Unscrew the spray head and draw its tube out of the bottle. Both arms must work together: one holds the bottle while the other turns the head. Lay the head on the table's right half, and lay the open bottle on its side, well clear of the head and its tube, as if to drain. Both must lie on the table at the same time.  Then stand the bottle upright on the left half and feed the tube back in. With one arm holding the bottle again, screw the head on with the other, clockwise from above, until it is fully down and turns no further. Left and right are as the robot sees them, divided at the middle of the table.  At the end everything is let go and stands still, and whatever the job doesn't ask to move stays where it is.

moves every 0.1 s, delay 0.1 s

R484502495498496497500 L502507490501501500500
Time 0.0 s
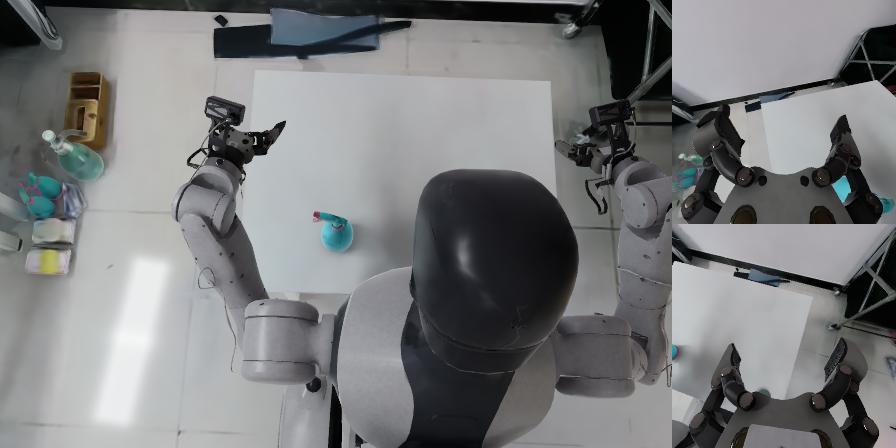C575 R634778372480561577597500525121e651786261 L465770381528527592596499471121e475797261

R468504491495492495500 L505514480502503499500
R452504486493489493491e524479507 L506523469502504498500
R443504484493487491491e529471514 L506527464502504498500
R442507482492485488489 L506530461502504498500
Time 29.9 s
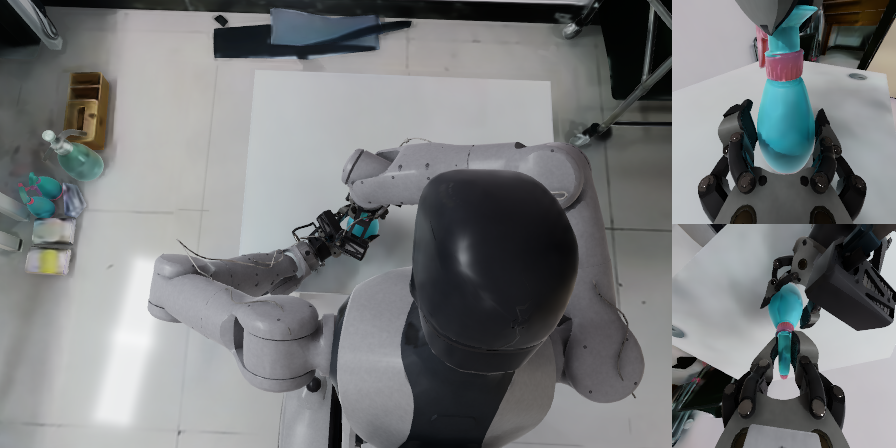C575 R523814337500600499411500546016e589710324 L527834341584500554554502416077e433768289

R501500502501500500485
R501500502501500500485
R501500502
R501500502
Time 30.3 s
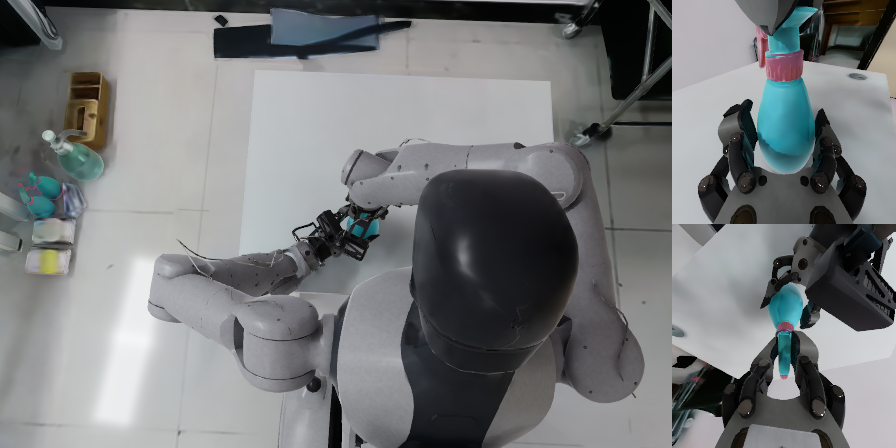C575 R523814337500600499411500546016e589709324 L527834341584500554554502416076e433768289

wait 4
R500500501500507500490
R500501501500514500490
R500502501501524499490
R500502501501534499490
R501502501501536499490e504508504
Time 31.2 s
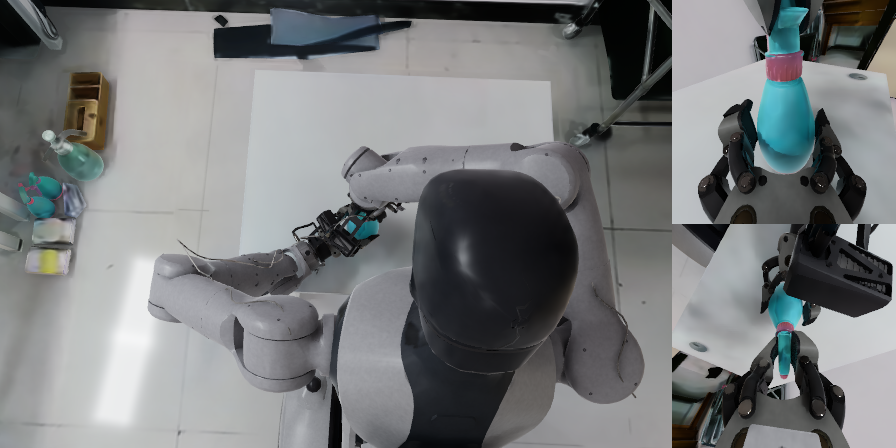C575 R522814338499600499434500575016e588708323 L527834341584500554554502416076e433768289

R501501501500535500490e511516509
R500502499499537501490
R500502499499537500490
R499502499499536500490e510517507
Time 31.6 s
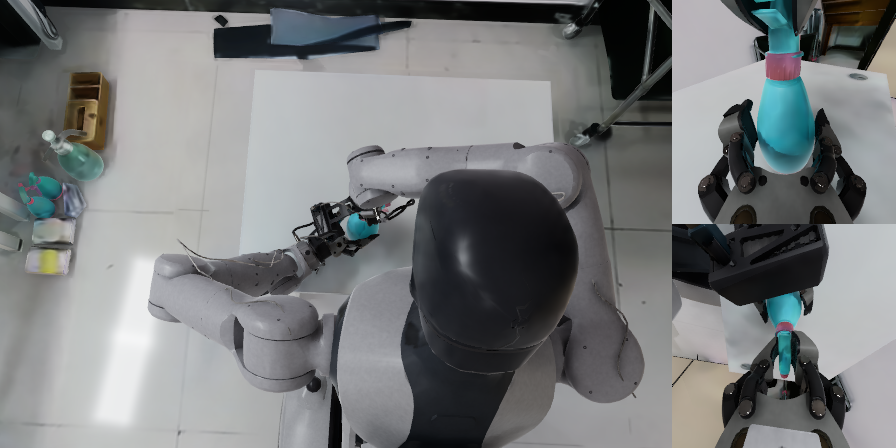C575 R523814338500600500484500599016e590711324 L527833341584499554554502416076e433768289

R499502499499536501490e513521508
R499502498499531502490
R499502498499525501490
R499502498499523500490
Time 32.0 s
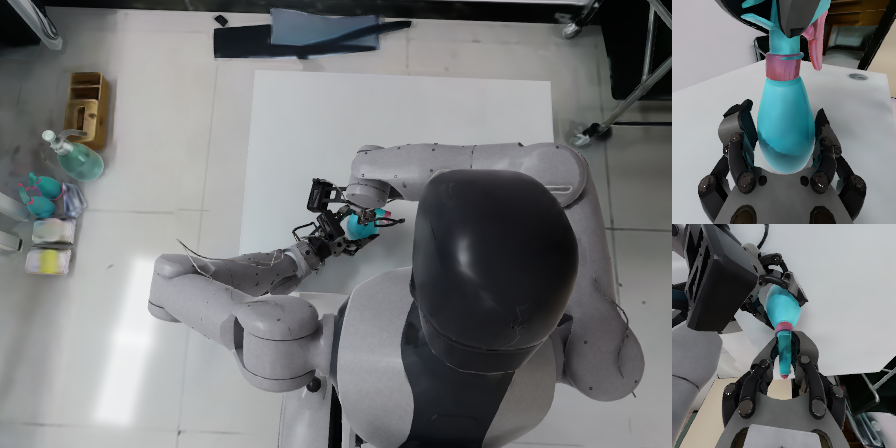C575 R523814339500600501530499595016e592716326 L527833341584499554554502416076e433768289

R499502498499523501490e507515504
R499503498499523501490e508518505
R499504498499523501490
R499504498499523501490
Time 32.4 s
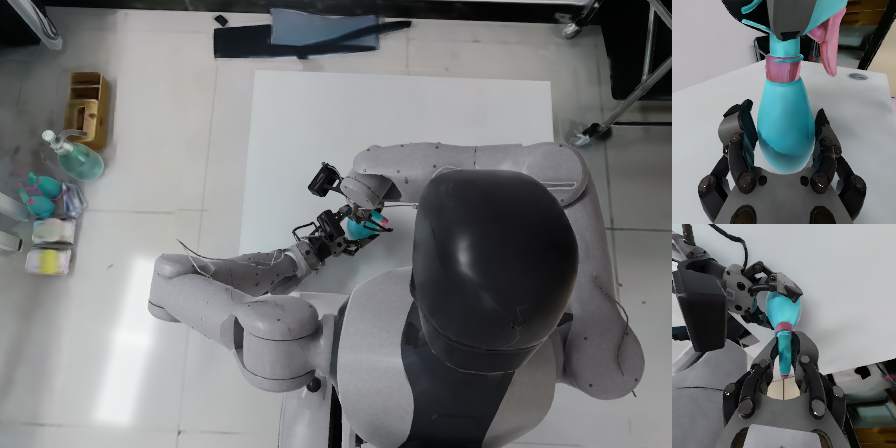C575 R523814339500600501561499579016e595720327 L527833341584499554554502416076e433768289

R499503498499524501490
R499503498499529501490
R499502498499533500490
R499502498499534501490
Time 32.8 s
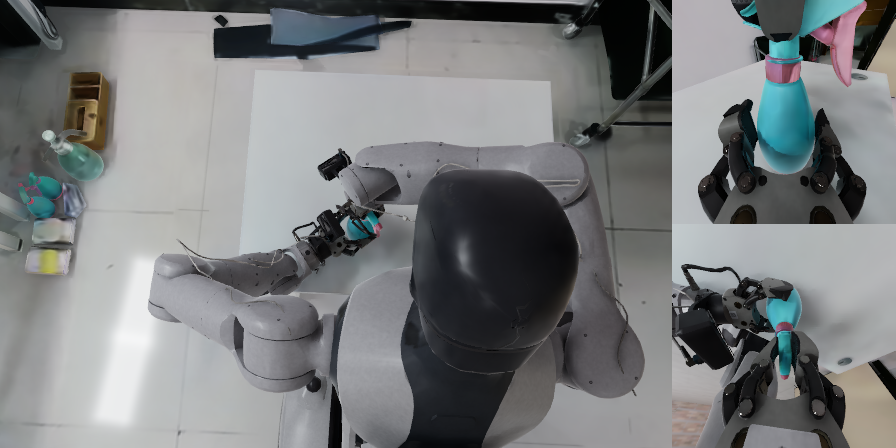C575 R523814339500600501589499546016e595722328 L527833341584499554554502416076e433768289

R499502498499534501490
R501501500501534499490e472448485
R502500501502536498490e473457485
R502500501502533498490e479468487
